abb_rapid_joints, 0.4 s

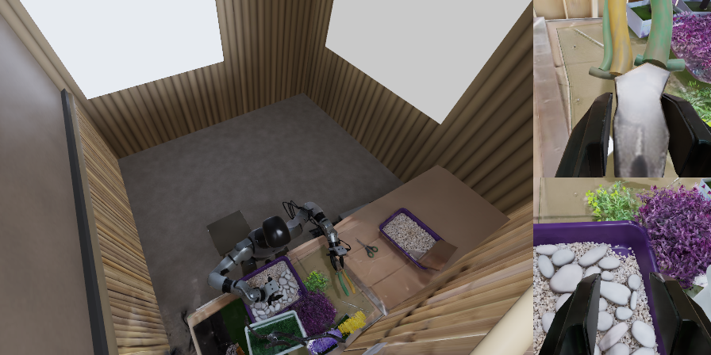R joints -56 -76 21 -31 60 37 51, 233 -42 150, 8 82 -56, 99 -3 10, 33. L joints 43 59 58 -30 -79 30 -16, 232 298 106, 89 -19 -41, -16 -98 10, 33. Camera 456 -201 1433, -55 22 -80, 38 93 0
T_ROB_R: MoveAbsJ [-55.9,-75.8,20.8,-31.0,59.9,37.1,51.2], vmax, fine, tool0;
T_ROB_R: g_MoveTo 32.9;
T_ROB_L: MoveAbsJ [43.1,58.6,57.7,-30.5,-78.7,30.1,-16.3], vmax, fine, tool0;
T_ROB_L: g_MoveTo 33.1;

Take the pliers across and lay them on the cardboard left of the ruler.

T_ROB_R: MoveAbsJ [-26.9,-88.8,5.6,-36.0,64.4,23.9,47.1], vmax, fine, tool0;
T_ROB_R: g_MoveTo 33.0;
T_ROB_L: MoveAbsJ [44.6,53.2,57.5,-18.8,-73.2,26.7,-24.2], vmax, fine, tool0;
T_ROB_L: g_MoveTo 19.7;
